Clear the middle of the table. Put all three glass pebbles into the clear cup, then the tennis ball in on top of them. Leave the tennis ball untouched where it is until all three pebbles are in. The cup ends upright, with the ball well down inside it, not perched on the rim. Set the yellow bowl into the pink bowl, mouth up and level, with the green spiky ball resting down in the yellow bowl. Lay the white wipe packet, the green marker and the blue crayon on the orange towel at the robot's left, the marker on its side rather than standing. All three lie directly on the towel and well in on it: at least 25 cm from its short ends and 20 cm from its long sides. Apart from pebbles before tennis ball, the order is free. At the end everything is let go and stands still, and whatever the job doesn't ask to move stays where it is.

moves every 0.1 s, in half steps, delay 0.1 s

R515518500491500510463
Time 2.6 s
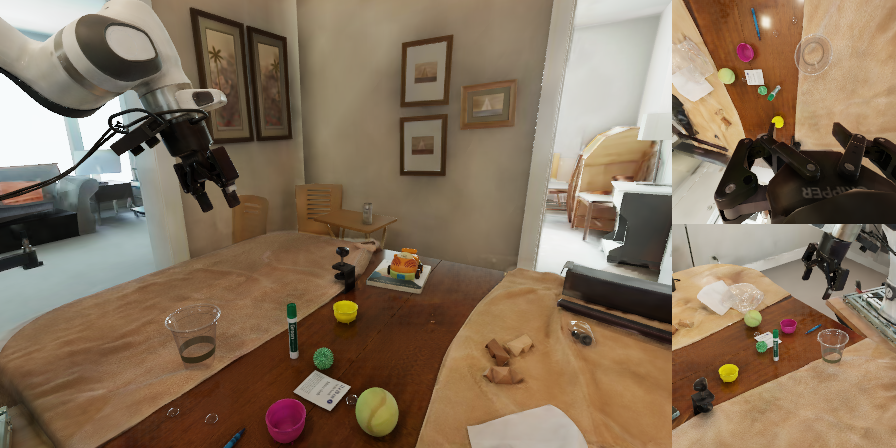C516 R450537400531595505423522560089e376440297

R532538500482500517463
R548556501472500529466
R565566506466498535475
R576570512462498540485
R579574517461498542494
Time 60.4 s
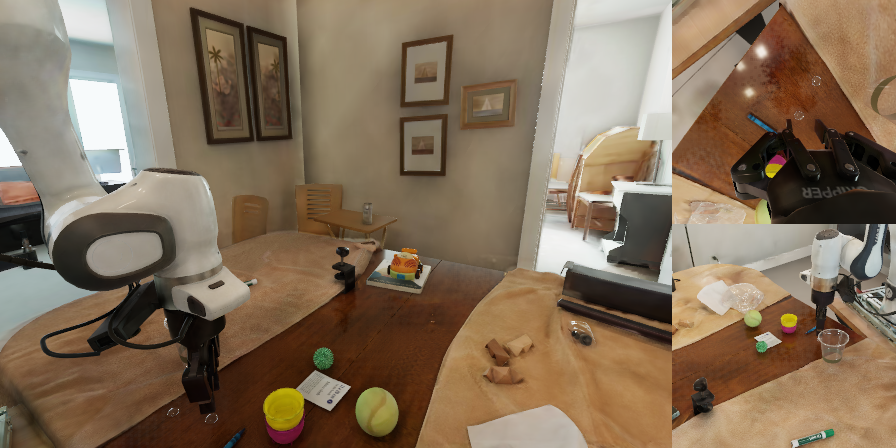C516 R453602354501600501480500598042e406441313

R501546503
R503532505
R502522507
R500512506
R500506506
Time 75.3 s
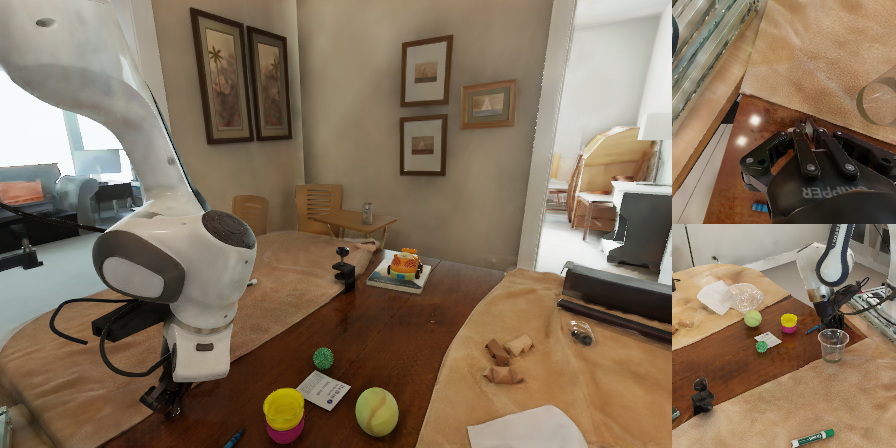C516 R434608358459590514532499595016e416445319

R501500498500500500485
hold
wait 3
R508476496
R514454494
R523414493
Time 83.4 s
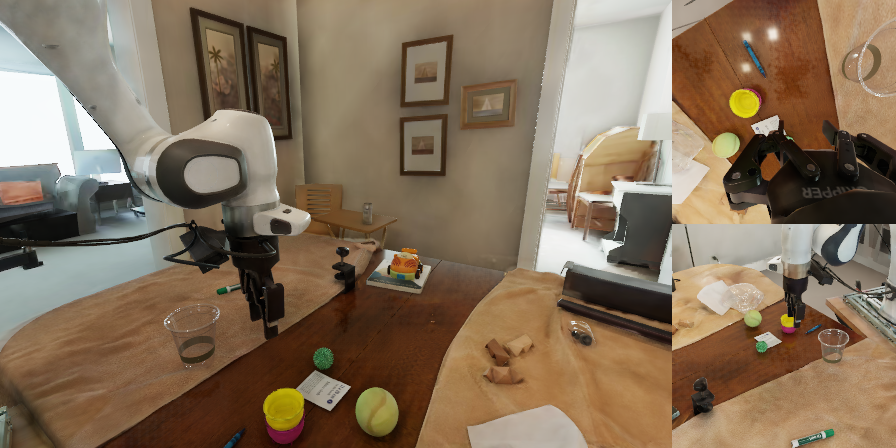C516 R472583373501600500443501582069e405441314

R586544487501460503516
R581544488501460503507
R576542491501462503500
R563536495501470503500
R552532495501474503500
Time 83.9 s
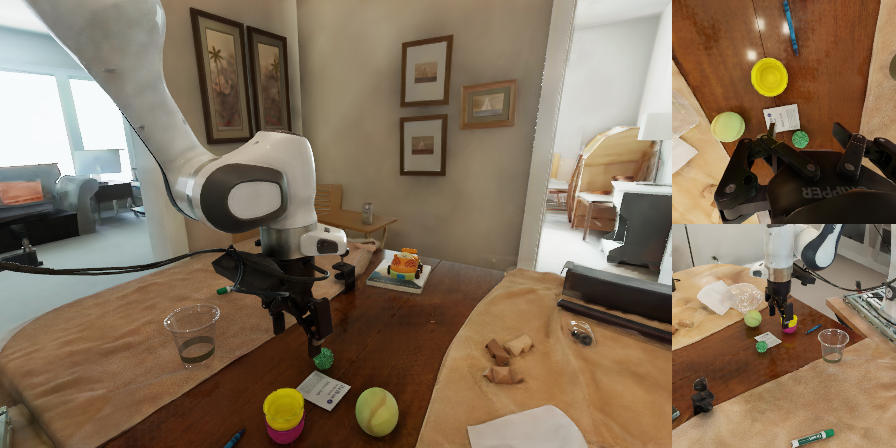C516 R486590369500600500427500568089e418445316

R542528499500478500500
R536524499500480500500
R532520500500482500500
R528516498500484500500
R525512500500486500500
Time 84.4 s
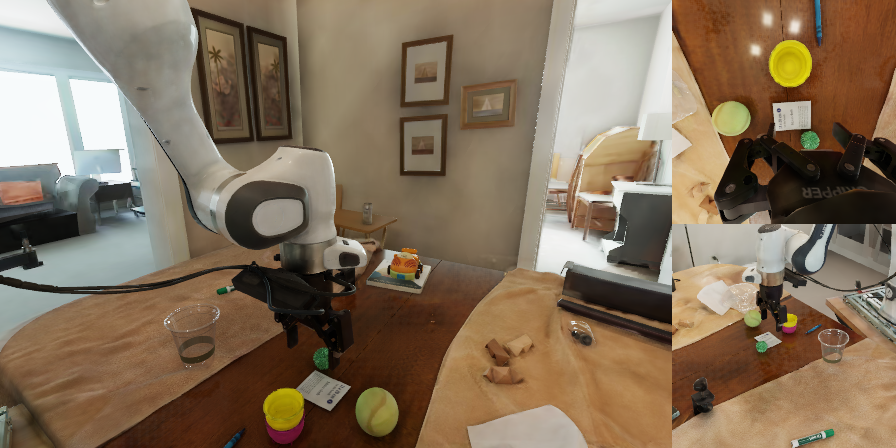C516 R492595368500600500421500561089e425449317

R521514500500488500500
R517516499502490501500
R515518500502492501500
R513516500500494500500
R513510500
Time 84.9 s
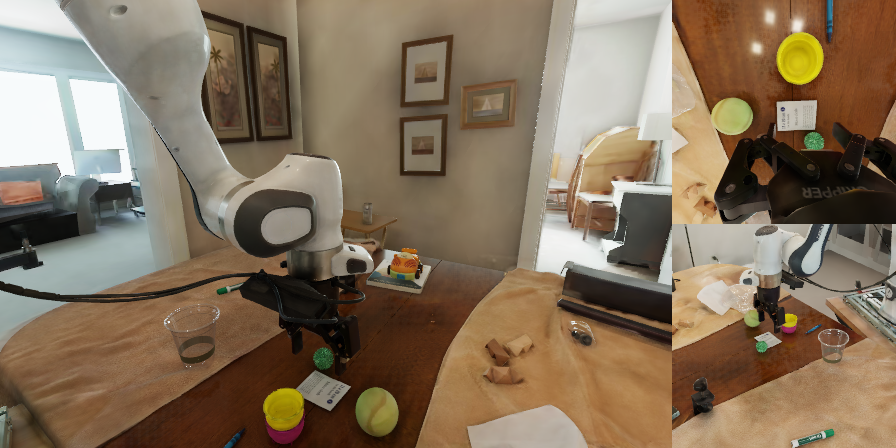C516 R494598367499600500419499558089e428450318

R512506502
R510502503
R508500502
R508500502
R508500502
R508500502
R508500502
R508500502
R506500502
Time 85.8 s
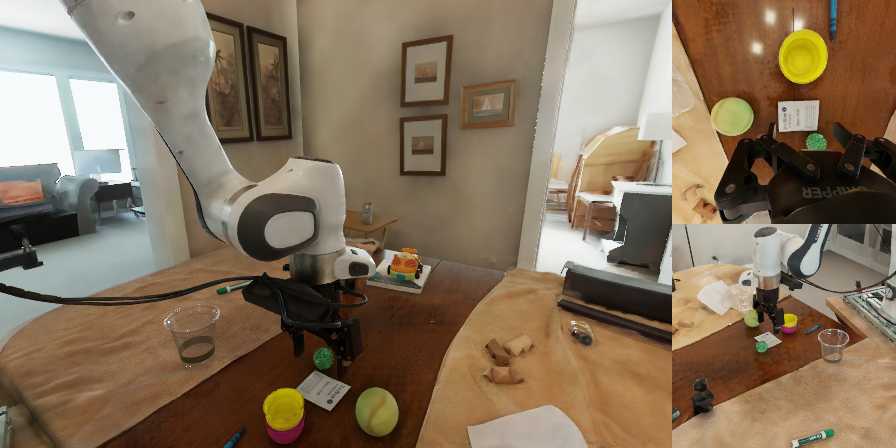C516 R495599367499600500418499558089e430451318

R504500501
hold
hold
hold
hold
hold
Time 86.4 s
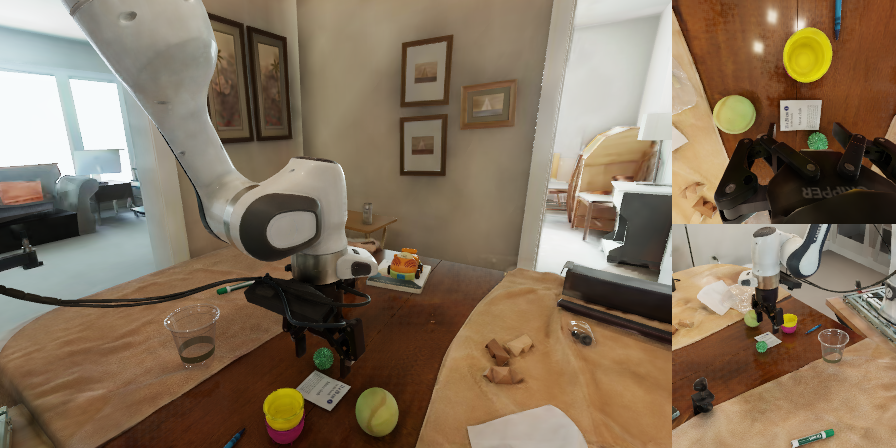C516 R496599367500600500418500557089e430451318

hold
hold
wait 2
R499520502
R499540502
R499554502
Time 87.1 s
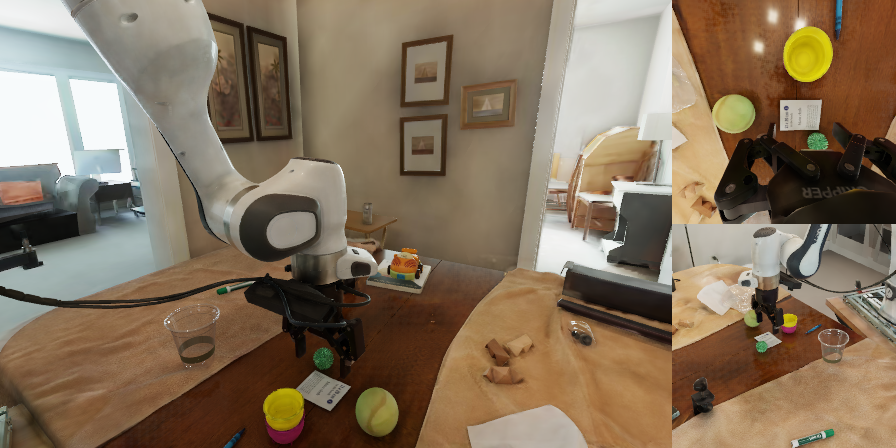C516 R496600367500600500417500556089e430452319

R499562502
R501556503
R503546503
R505530504
R505518504
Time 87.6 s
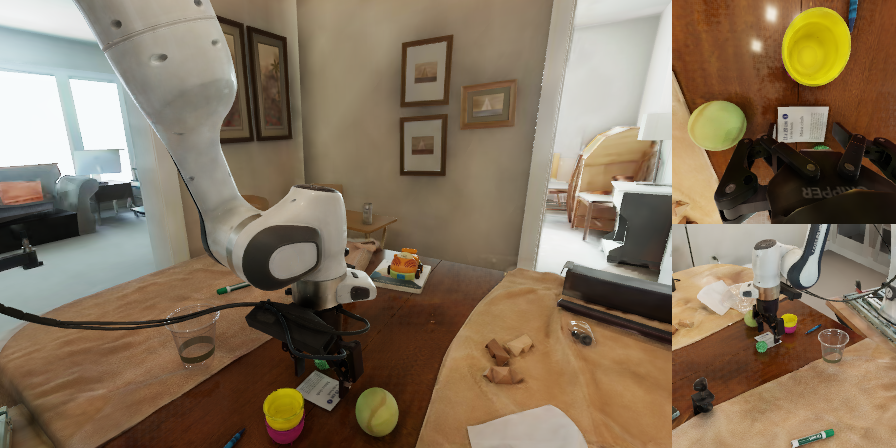C516 R495609367499600501417499555089e436456322

R503508503
R503502503
hold
hold
hold
hold
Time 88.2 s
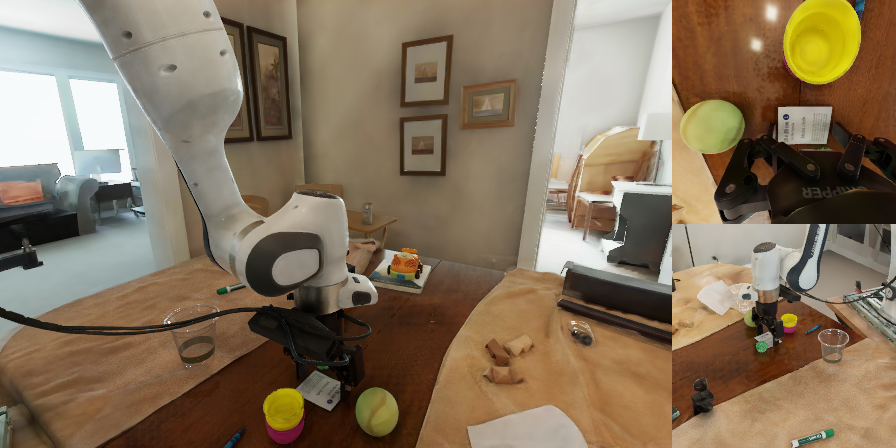C516 R496611368499600501416499555089e438457322

hold
hold
hold
hold
R500500500502500501460
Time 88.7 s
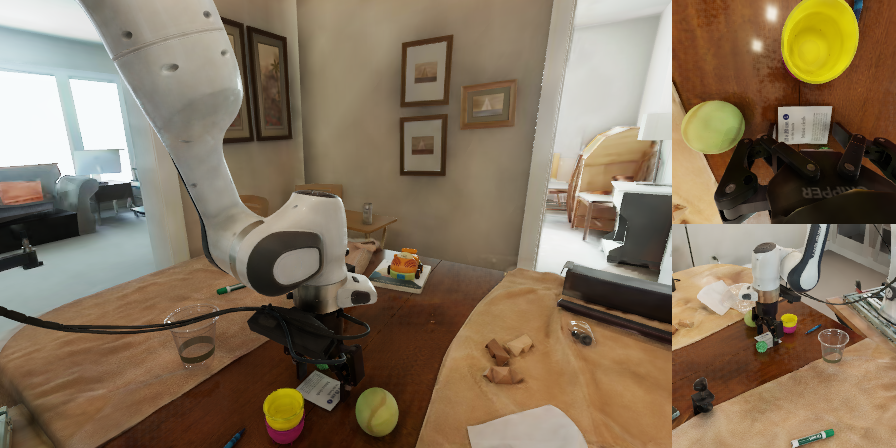C516 R496611368499600500417500556089e437457322

R500500500502500501460
R498500499500500500460
R499500497500500500460
R499500497500498500460
R499500497500498500460
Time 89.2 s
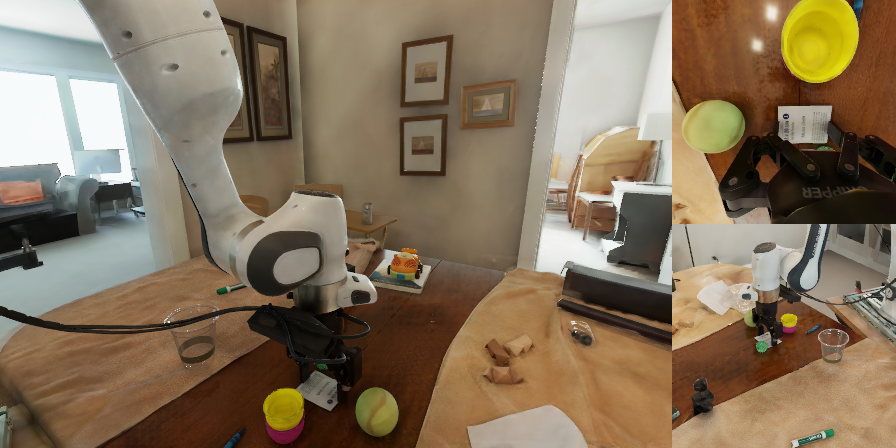C516 R496611368500600500417500556077e437457322

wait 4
R496474499
R496448501
R481426513
R464408522
R437416533
